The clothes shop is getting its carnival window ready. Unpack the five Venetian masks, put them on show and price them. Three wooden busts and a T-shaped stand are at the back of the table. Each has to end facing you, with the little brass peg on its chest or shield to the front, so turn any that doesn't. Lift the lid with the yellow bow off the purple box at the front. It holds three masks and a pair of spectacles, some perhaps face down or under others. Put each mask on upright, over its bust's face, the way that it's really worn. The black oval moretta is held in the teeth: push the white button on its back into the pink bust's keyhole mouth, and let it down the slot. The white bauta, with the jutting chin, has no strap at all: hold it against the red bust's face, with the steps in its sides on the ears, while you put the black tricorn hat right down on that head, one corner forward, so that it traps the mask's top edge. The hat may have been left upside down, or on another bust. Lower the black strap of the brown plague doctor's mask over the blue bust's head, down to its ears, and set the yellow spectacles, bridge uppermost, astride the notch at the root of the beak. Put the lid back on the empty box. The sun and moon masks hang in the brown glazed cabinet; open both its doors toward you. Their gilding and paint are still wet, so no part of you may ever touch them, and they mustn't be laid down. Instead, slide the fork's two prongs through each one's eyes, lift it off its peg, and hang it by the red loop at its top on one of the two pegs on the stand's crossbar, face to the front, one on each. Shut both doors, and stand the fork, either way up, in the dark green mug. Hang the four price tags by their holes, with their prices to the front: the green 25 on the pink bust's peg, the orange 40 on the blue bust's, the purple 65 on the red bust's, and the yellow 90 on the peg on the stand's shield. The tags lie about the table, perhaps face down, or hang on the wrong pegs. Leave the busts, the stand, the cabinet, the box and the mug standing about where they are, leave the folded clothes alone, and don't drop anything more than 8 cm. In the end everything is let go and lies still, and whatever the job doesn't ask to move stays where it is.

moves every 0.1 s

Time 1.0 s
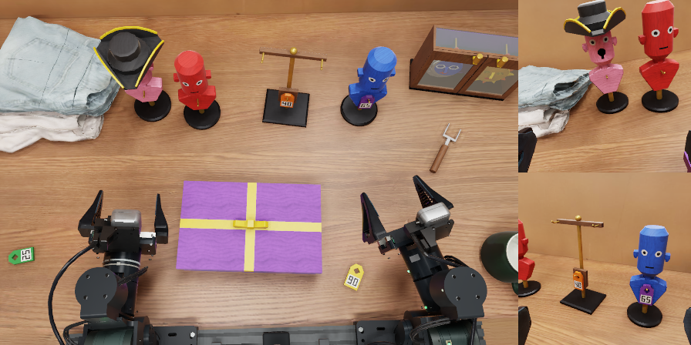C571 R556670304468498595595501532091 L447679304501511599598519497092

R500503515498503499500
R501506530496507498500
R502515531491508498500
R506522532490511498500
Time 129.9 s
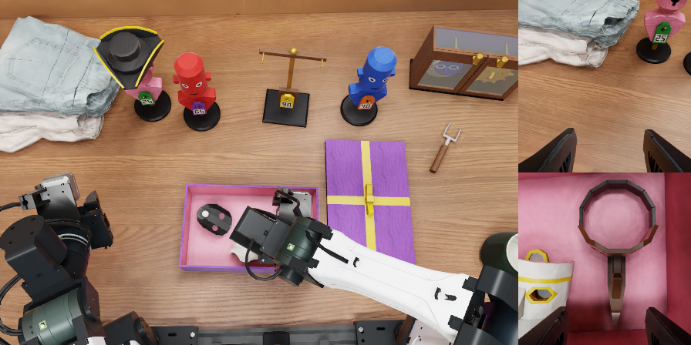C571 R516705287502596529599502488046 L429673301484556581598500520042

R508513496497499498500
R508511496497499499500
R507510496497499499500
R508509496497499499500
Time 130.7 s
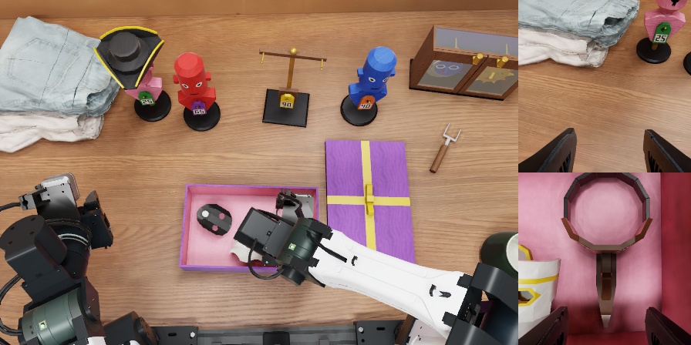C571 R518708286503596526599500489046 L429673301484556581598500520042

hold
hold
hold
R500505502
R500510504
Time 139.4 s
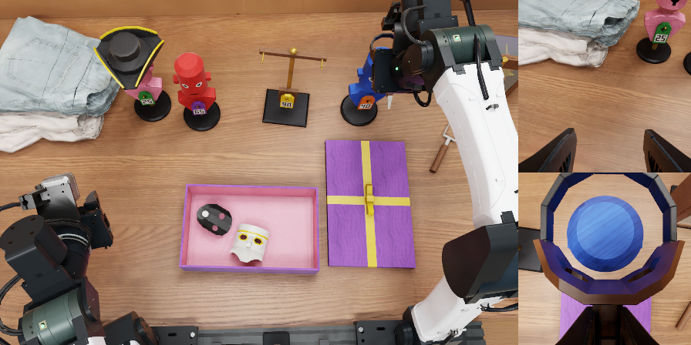C571 R561667352500591542600500500016 L429673301484556581598500520042

R499494500
R500496500
R500498501
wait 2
R500502501
R500505502
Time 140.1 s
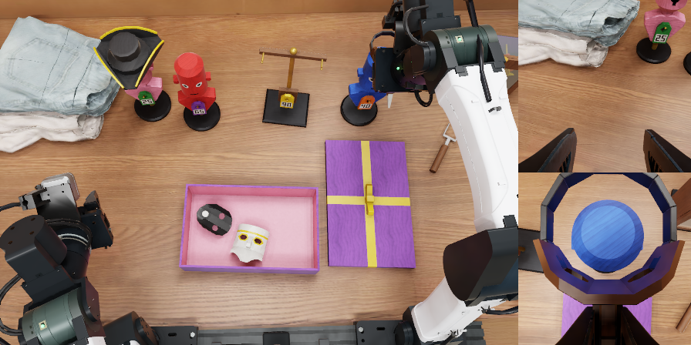C571 R561666352500590543600500500016 L429673301484556581598500520042

R500506502
R501507499
R501506498
R501506498
R500506498
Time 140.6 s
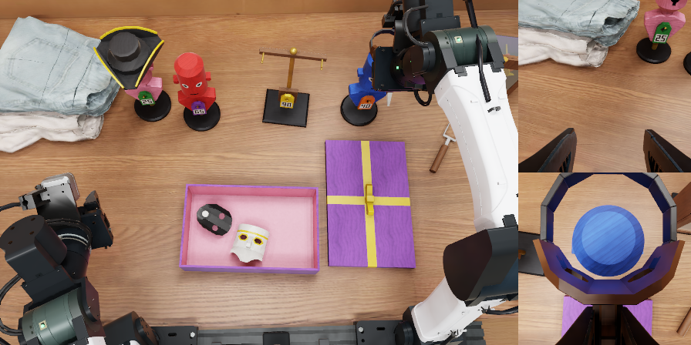C571 R560666353499590544600501500016 L429673301484556581598500520042

R501506498
R500504499
hold
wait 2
R500504500
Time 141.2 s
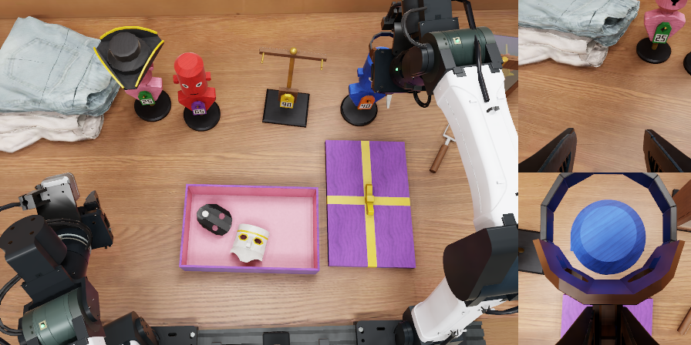C571 R560667353500590544600500500016 L429673301484556581598500520042

R500507500
R500507499
R500505499
hold
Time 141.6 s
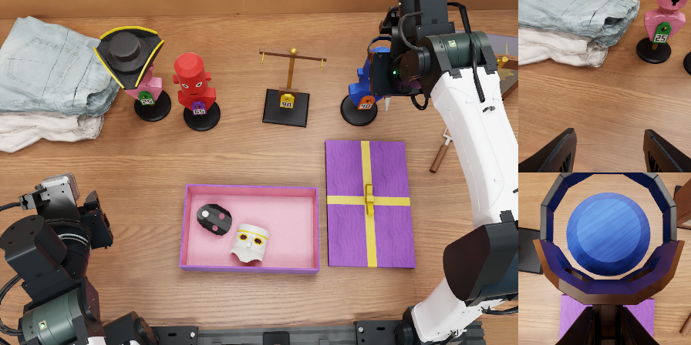C571 R561670353500590543600500500016 L429673301484556581598500520042

hold
hold
R500498500
hold
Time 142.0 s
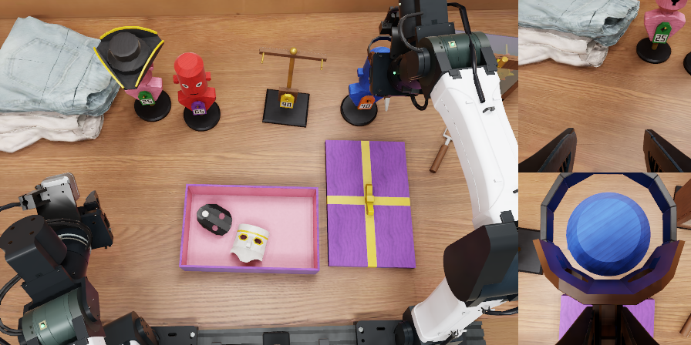C571 R561670353500590543600500500016 L429673301484556581598500520042

hold
hold
R500503500
R500505500
R500508500
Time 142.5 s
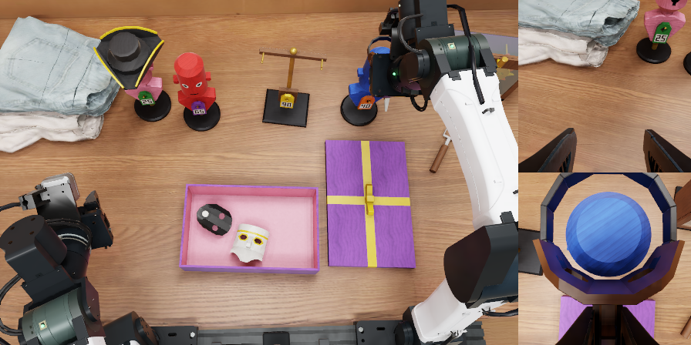C571 R561671353500590544600500500016 L429673301484556581598500520042

R500510500
R500511500
R501512499
R500513499
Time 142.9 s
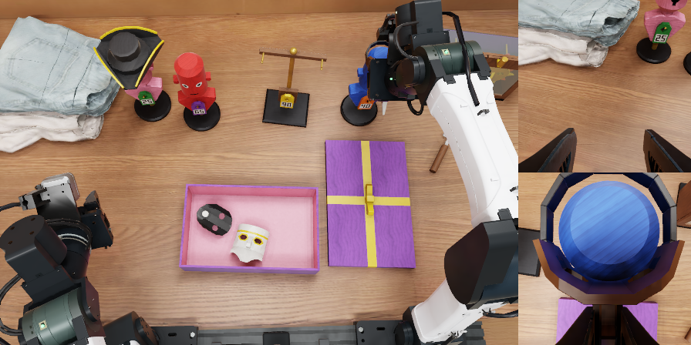C571 R561675353500590544600500500016 L429673301484556581598500520042

R500513499
R501514499
R500514499
R500513499
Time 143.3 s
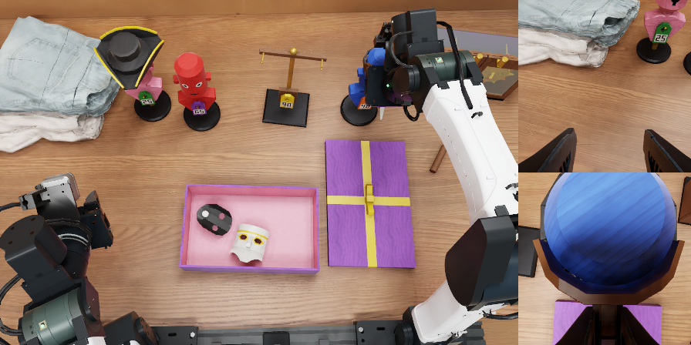C571 R561680353500590544600500500016 L429673301484556581598500520042

R500511499
R500510499
R500509500
R500508500
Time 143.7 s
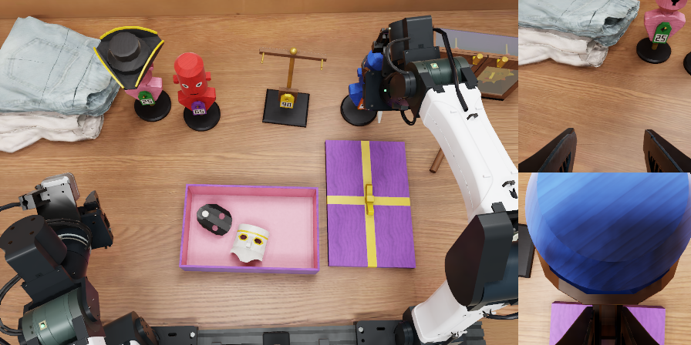C571 R561683353500590544600500500016 L429673301484556581598500520042

R500508500
R500508499
R500505499
R500503500
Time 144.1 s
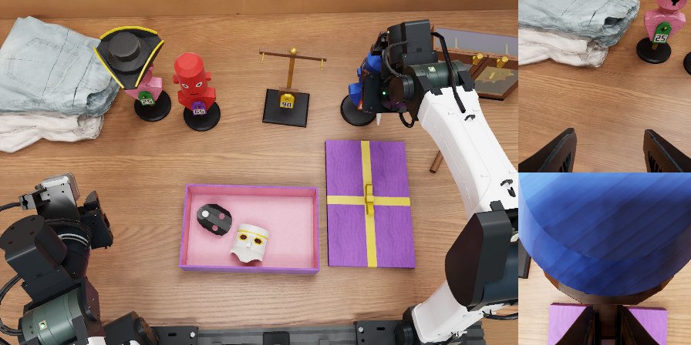C571 R561685353500590544600500500016 L429673301484556581598500520042

hold
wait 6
R500501500500501500515
R500501500500501500515
R500502500500501500512
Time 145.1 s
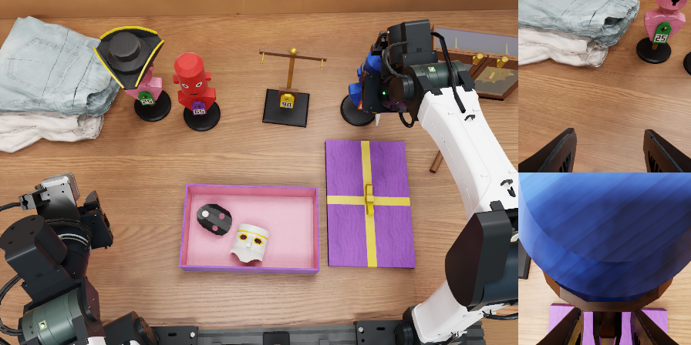C571 R561685353500590544600500500029 L429673301484556581598500520042

hold
hold
hold
hold
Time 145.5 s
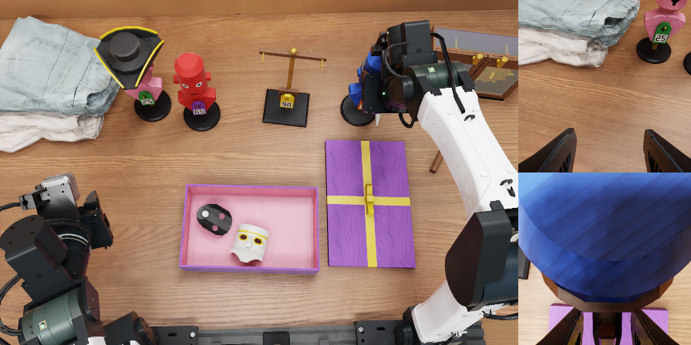C571 R561685353500590544600501499029 L429673301484556581598500520042

hold
hold
hold
R500489497 L504495513499501500540
R500478494 L509490527498501499540
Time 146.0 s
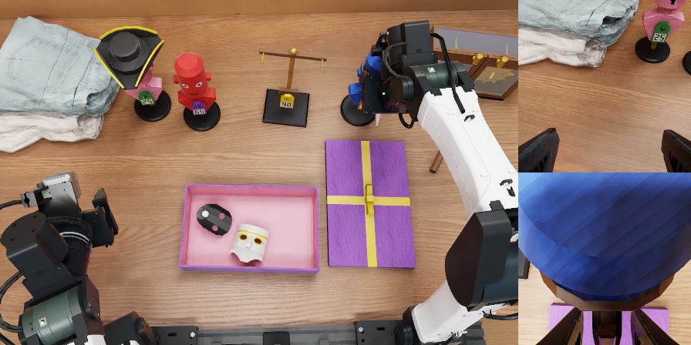C571 R561686352500591542600501499029 L430674303486558580598500518072

R501477495 L506489524498500499522
R500467500505500500500 L504480527500498500500
R499463498506500500500 L505475532501499501500
R499462495505500500500 L509470538
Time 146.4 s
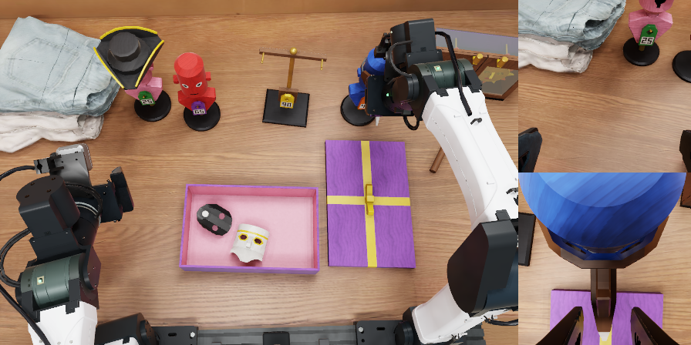C571 R561681349500591541600500499029 L434673312488562577599500515085

R502468492506500500500 L509474540501499500500
R505475490507501500500 L509475540500499500500
R508483487506501500500 L508471540501499500500
R512493481506501499500 L510471540501500500500
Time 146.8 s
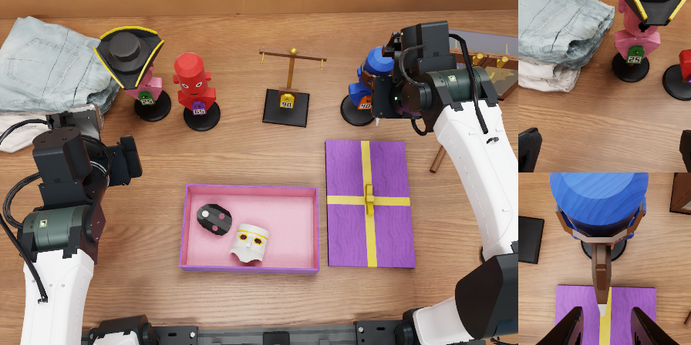C571 R562674345500588547600501499029 L438669325490566575599500513085

R515498478507502499500 L511473540
R518498475507502498500 L512476539500500500500
R521496472509503498500 L511477538499500499500
R523497468511503498500 L511476539499501499500
